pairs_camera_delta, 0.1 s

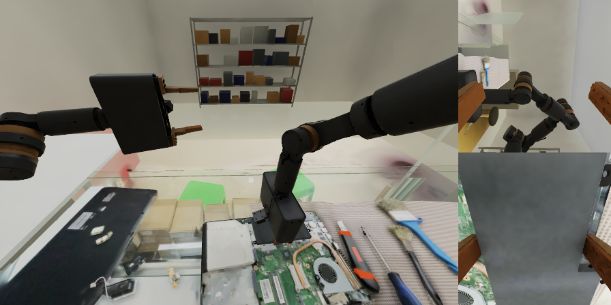R 119 212 438, 0 83 56, -12 -56 82, 68. L -73 -87 321, 96 -15 22, 0 -83 -56, 72. Base. Camera 485, 0 -82 -57

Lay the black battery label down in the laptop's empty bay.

R: position x=+0 y=+2 z=+5 rotation rx=+0.4 ry=-0.1 rz=+0.1 grip=-16 | L: position x=+0 y=+0 z=+0 | base forward=+0 left=+0 turn_left=+0.0
